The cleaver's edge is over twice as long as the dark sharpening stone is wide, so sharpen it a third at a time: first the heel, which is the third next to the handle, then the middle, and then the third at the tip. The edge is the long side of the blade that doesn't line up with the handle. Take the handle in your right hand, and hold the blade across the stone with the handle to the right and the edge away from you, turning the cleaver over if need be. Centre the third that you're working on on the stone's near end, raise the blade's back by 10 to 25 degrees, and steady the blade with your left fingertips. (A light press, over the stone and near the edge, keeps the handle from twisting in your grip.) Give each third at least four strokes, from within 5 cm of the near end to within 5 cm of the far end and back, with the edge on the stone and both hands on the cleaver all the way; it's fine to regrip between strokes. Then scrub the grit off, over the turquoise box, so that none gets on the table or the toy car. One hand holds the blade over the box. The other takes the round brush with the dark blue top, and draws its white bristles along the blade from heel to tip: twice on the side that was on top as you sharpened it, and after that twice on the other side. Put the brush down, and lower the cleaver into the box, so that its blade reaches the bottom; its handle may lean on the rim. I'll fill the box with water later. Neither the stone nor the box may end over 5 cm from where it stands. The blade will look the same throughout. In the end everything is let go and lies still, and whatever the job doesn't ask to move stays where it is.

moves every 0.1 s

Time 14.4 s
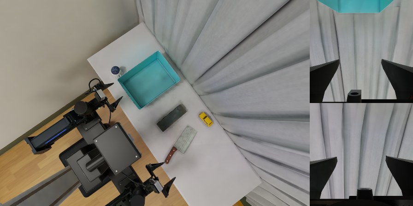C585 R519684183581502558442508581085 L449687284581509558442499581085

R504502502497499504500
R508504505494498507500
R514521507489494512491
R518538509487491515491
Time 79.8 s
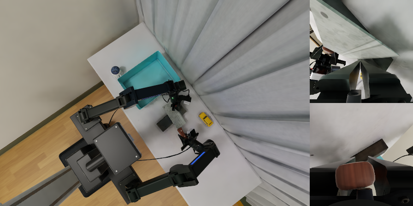C585 R538745219431554548428451452022 L537740256535564431529563572000

R493494495503503497500 L485501483
R489496491503503497500 L483502481501502500500
R486497490503504498500 L481504481500502502500
R485497490503504498500 L480504482500502502500
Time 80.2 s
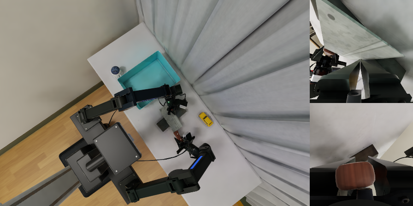C585 R531744214432555549426451453022 L531740250533564431531562572000

R485496490503504498500 L480504482500502502500
R484497490503504498500 L480504482
R484497490503504498500 L479504482500502502500
R484497490503504499500 L479504482500502502500
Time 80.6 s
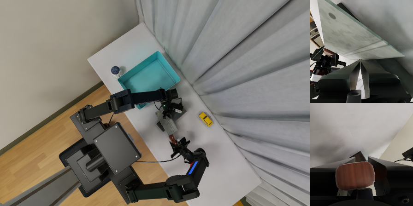C585 R523744208434555551425452455022 L524740244531564430532563571000

R483497490503504499500 L479504482501503502500
R482497489503504499500 L478504481501503503500
R482497489503504498500 L478505482501503503500
R483498490504504498500 L478505482501503502500
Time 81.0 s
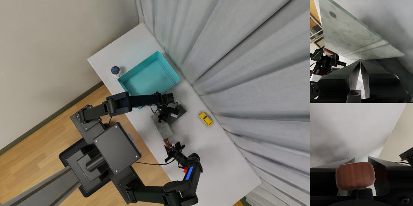C585 R515744201436555553423452458022 L516740237527564428534563569000

R483498490504505498500 L478505483501502502500
R482498490503505499500 L478505482501502502500
R487497494503504499500 L482505486501502503500
R492497497503504499500 L486505490501502503500
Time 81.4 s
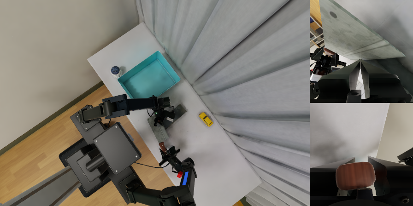C585 R507744196438555555422452460022 L510740232525564427536564568000

R496496501503503500490 L493490495501501504500
R499494504502502501490 L497475499501500505500
R501495498502504501490 L499478501500500504500
R500497490500505501490 L501489500
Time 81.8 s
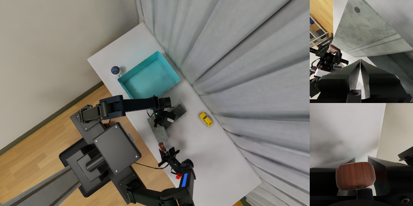C585 R507743195440554559421452462022 L509734231522565428534565569000

R499498478499507500490 L498500500
R500499472499508499490 L498501500500499502500
R500500473499507499490
R499502478498505499490
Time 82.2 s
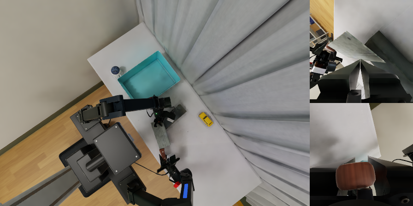C585 R507742187447553565417452472022 L509734231521566428532565569000

R498502488
R498502494
R498502498
R498501498
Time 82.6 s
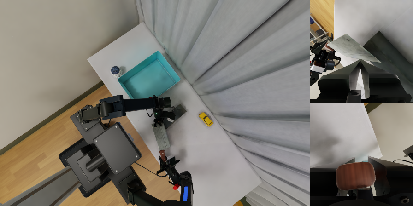C585 R507742185448554566416452473022 L509734231521566428532565569000

R498501498
hold
hold
hold
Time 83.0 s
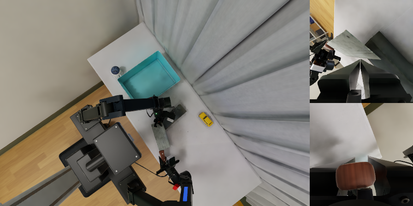C585 R507742184447555565417452473022 L509734231521566428531565569000

hold
R502505501500499499490 L499511499
R504511502500499497490 L498523499
R504510501 L497524499
R503507500 L498519500
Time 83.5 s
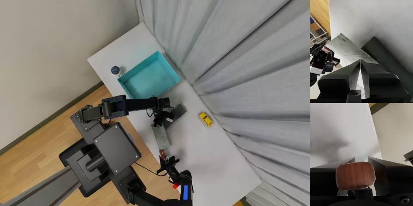C585 R508745185448556564416455471022 L509739231522565427532566568000

R501503500500501501504 L498515501
R501502500 L495517502
R503499502499500503500 L499515507502499504500
R505497504498499505500 L503513512503499506500
